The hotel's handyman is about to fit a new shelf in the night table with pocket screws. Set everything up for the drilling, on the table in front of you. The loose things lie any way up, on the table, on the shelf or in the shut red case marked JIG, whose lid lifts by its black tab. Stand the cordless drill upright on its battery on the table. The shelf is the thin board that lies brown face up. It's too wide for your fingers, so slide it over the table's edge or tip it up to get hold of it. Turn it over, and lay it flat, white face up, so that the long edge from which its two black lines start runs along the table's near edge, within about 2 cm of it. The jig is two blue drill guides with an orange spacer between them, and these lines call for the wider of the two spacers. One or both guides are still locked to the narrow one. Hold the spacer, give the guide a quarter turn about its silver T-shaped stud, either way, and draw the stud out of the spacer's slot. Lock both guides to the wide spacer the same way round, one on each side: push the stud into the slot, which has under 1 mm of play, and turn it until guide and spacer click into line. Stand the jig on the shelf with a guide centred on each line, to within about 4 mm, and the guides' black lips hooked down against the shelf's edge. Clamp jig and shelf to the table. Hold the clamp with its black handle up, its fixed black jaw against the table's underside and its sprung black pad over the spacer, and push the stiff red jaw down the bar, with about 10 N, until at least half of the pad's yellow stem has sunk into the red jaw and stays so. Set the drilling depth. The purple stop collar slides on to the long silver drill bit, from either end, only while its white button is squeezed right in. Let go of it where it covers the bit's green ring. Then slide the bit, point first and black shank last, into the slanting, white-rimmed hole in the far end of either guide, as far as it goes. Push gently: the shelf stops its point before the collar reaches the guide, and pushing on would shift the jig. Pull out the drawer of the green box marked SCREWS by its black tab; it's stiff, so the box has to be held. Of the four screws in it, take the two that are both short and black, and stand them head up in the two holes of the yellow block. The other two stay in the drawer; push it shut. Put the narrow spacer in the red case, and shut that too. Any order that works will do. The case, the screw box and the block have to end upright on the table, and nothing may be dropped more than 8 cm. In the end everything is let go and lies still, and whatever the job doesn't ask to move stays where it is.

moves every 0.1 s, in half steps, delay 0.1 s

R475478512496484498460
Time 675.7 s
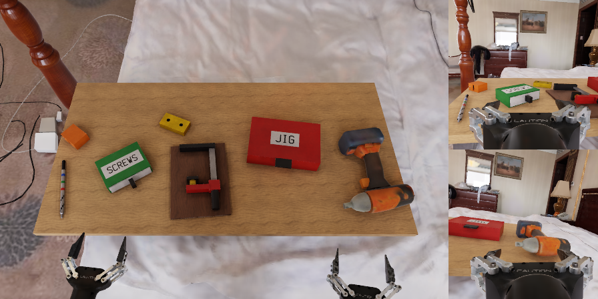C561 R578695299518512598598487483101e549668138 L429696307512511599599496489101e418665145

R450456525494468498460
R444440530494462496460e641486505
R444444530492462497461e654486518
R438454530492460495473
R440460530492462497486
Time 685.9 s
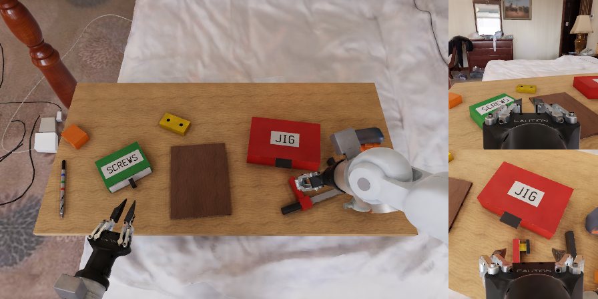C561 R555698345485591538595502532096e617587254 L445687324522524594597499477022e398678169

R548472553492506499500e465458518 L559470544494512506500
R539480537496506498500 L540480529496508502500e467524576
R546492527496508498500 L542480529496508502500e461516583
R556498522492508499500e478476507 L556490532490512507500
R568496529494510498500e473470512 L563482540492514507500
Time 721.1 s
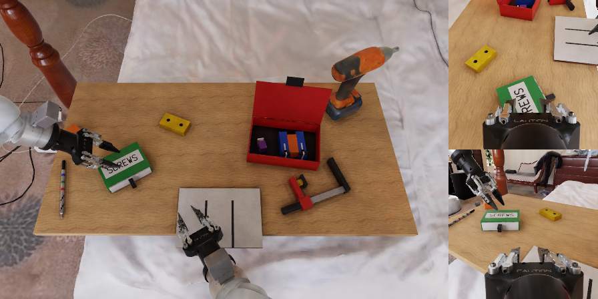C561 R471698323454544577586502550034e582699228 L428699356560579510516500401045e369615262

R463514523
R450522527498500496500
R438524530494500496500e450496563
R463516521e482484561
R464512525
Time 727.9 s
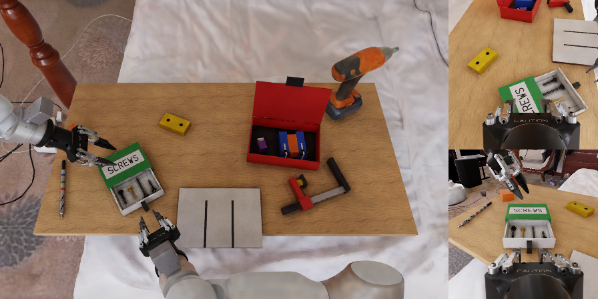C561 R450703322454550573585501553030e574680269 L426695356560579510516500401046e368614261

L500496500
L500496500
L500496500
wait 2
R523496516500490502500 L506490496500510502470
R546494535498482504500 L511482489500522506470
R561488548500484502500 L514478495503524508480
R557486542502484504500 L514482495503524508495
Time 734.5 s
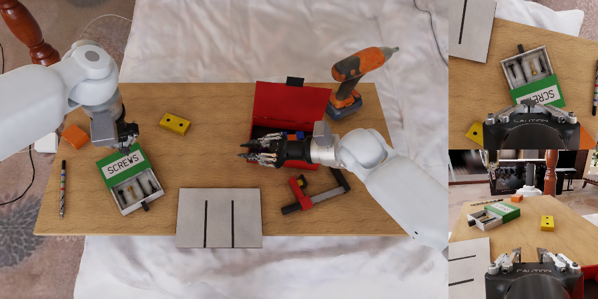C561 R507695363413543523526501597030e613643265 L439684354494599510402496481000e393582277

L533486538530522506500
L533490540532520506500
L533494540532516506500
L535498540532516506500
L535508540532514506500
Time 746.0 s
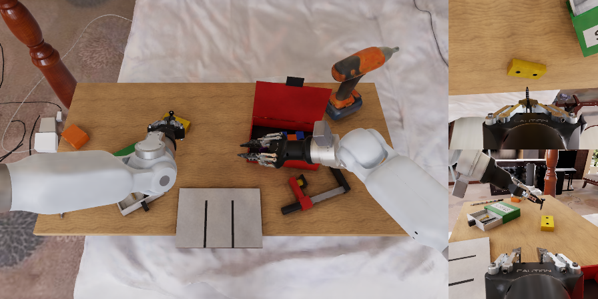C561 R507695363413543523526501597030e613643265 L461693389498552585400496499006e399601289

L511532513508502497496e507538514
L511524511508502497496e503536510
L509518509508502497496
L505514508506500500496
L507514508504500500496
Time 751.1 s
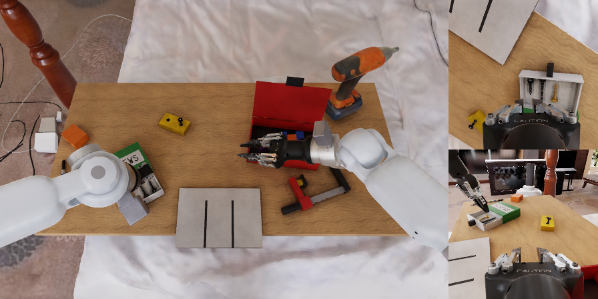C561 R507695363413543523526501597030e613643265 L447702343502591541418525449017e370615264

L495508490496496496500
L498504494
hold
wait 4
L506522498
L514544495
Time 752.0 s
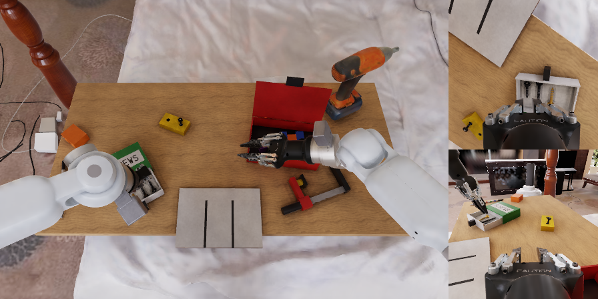C561 R507695363413543523526501597030e613643265 L446704342503592539420526446017e370616264

L510552501
L505548512
L499532514
L499520508
L500508506500500502484
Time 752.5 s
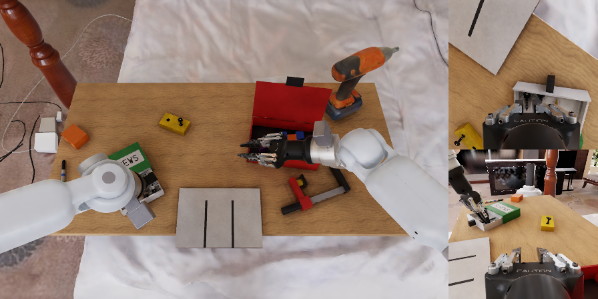C561 R507695363413543523526501597030e613643265 L448713343503592539419525446017e372618267

L500506502500500502484
L500502500500500502492
hold
hold
hold
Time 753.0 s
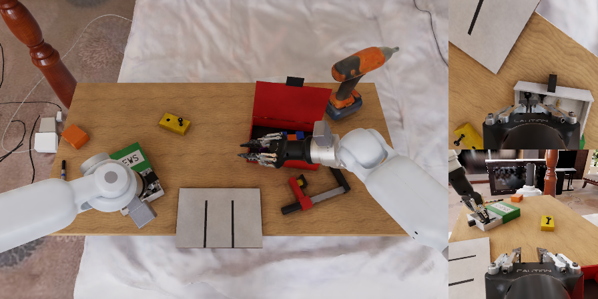C561 R507695363413543523526501597030e613643265 L448714343502592539419525446005e372618267

L500464500
L500426500
L505416522499494488497e487496481
L504432534496484476497e487508483
L499456542492478472497
L499470544492478472496
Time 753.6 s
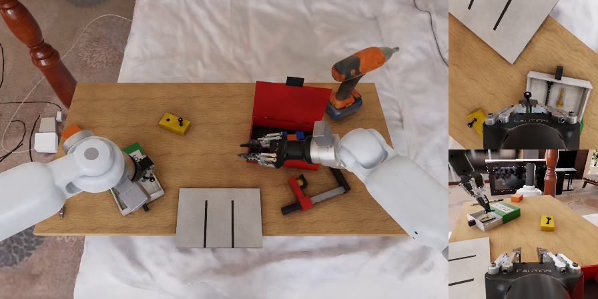C561 R507695363413543523526501597030e613643265 L449699347511593534428531438005e370617265

L499478544492476472496
L499482544492476470496
L497484544492476470496
L495488544492476472496
L497490544492476472496
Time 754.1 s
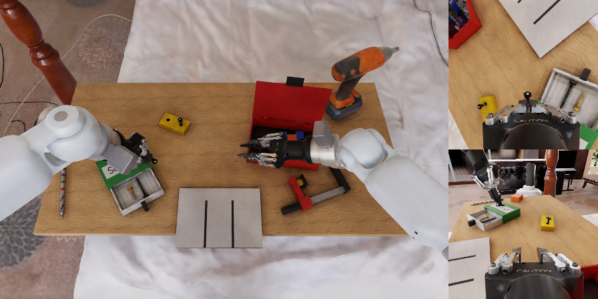C561 R507695363413543523526501597030e613643265 L451695357529591531452542423005e370620265

L499492542490476473496
L499492542490478473496
L501492544492478472496e504528506
L501496544492476472496e504530504
L503498542492476470496
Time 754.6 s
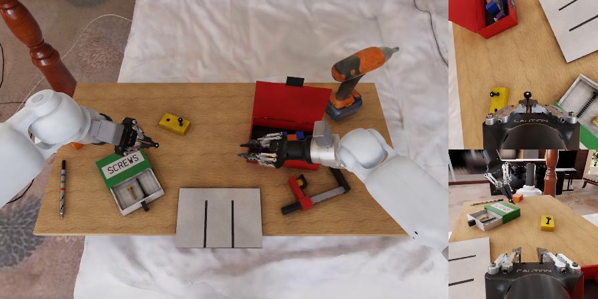C561 R507695363413543523526501597030e613643265 L452694367545584531480543412005e371624266

L501498542492478470496
L499500542490478473496
L501500542490478473496
L503502542492478470496
L501506542492478472496
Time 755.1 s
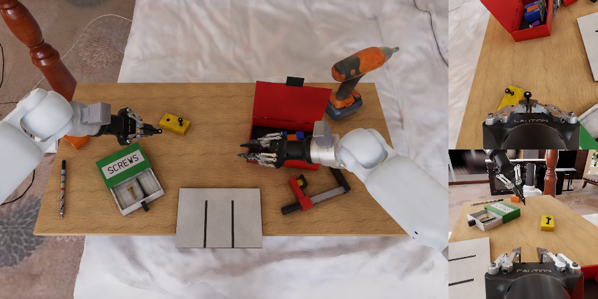C561 R507695363413543523526501597030e613643265 L453694377560572534510536407005e373630268

L499508542490478473496
L501504542490478471496
L499508542490476473496
L501512540490476473496
L503512540492478472496
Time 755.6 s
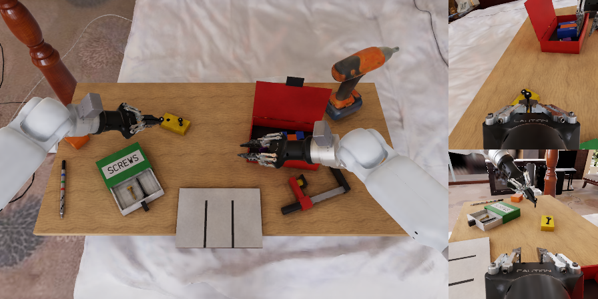C561 R507695363413543523526501597030e613643265 L454695386569560541534523409005e375636270

L501518538492480474496e516542505
L500516532493482478496e516540505
L500512526493486480496
L499508522495490484496
L499508518497490490496
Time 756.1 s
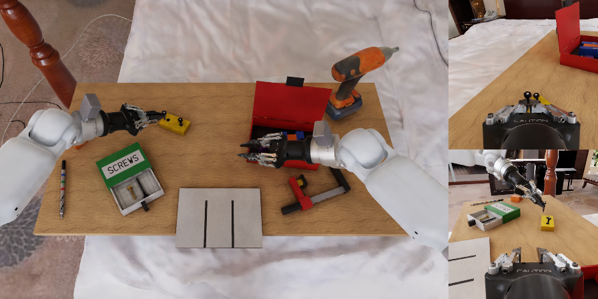C561 R507695363413543523526501597030e613643265 L455700394573548548551507415005e378645271

L501506516497492492496
L503504514497494490496
L501506514497492490496
L499508512497492490496
L501504508500496494496
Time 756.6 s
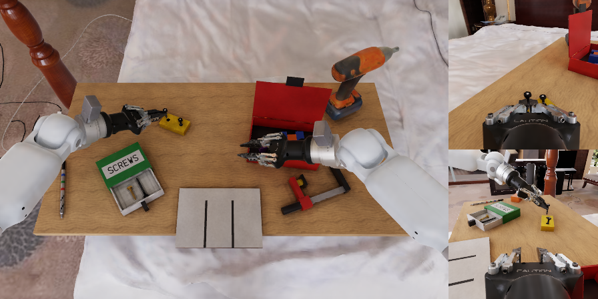C561 R507695363413543523526501597030e613643265 L455702397573544552557501418005e380647272

L500500506
L498496504
L500496504
L500496502
L500494502
L500496502
hold
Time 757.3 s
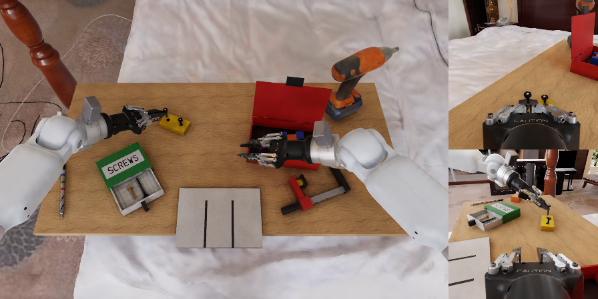C561 R507695363413543523526501597030e613643265 L455702398574542553558500419005e381649272

hold
L500504500
L502508500
L502518500
L502524498
L500526498
L498526498
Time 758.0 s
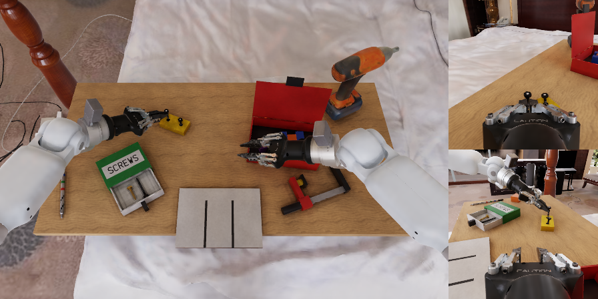C561 R507695363413543523526501597030e613643265 L456705398574542553558501419005e381650272

L498518498498500500522
L500510498498500500522
L500504500500500500517
L500504500500500500505
L500506498
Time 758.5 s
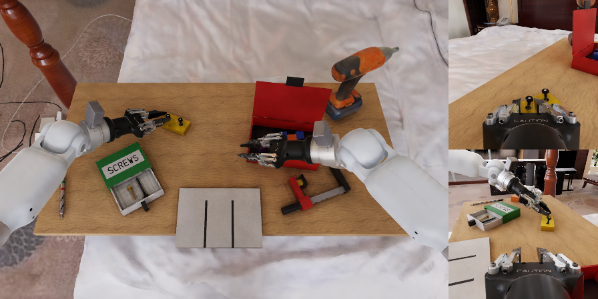C561 R507695363413543523526501597030e613643265 L455707398574542553558500419026e382650272

L500504498
hold
R477506484498508500506 L487486491
R452512467496518502506 L475472482
R442512450496516504500 L467466480
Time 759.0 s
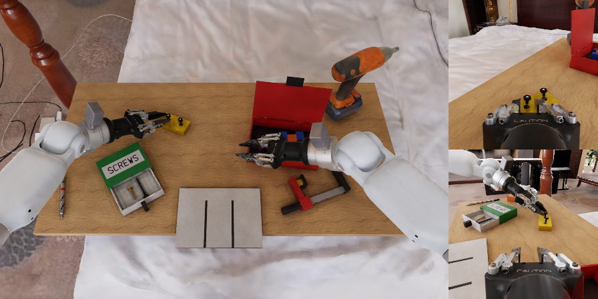C561 R503696362415543529533502594035e614644263 L453706396574542553558500419026e380649270

R442510450498516502500 L464464470498500502520
R443508452496518500500 L463468458496502506520
R442508450496514502500 L461470459498504506513
R445508454498514502500e495536484 L463480452497506508500
R445512456496518500500e491542487 L458494445493506511500
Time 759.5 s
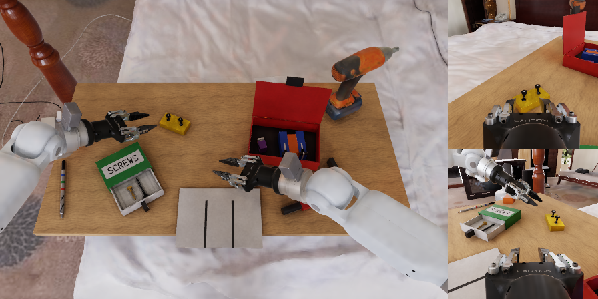C561 R491700352421543543549504587035e615650258 L444699386573547549556500417045e371644262

R437508450496516500500 L456496443493504511500e471484454
R436506448498514500500 L456496443495504512500e473486454
R439506452498516498500 L460496441495506510500
R439508450496516498500 L458496441493506511500
R437508450498514500500 L456498441493504513500
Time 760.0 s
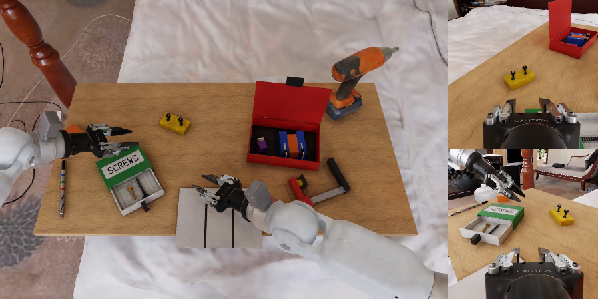C561 R477703342431546555564504577035e609660259 L433699371570558542552500415045e365638251

R441510452498516498500 L456494443495504512500
R440514450496516498500 L458496441493506511500
R436512448496516498500 L476498466496504506500
R439514450498516496500 L491498493
R443512452498512498500
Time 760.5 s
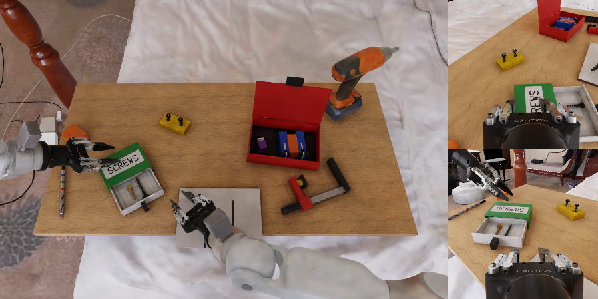C561 R464706332443548566577503564035e596673262 L426699360567564538549500413045e361634244

R464508468498506500500
R474506478500506498500
R477506482500510498500e459512517
R470510474498508500500e459508519
R479508485500506498500
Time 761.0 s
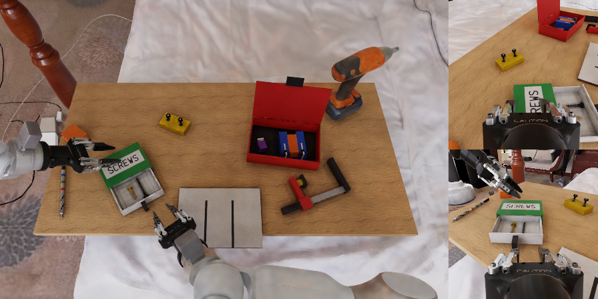C561 R456707326449549570582503558035e583681264 L426699360567564538549500413045e361634244

R483506487500504498500
R485506489500504498500
R487506489
R487506489500504498500e481498513
R489506491e479496515
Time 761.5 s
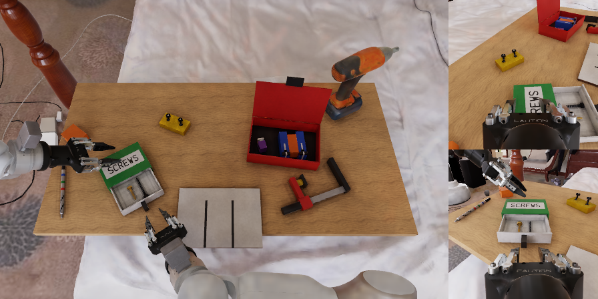C561 R453709323453550573584501554035e577683265 L426699361567564538549500413045e361634244

R487502491500502500500
R498504498
R498504498
hold
hold
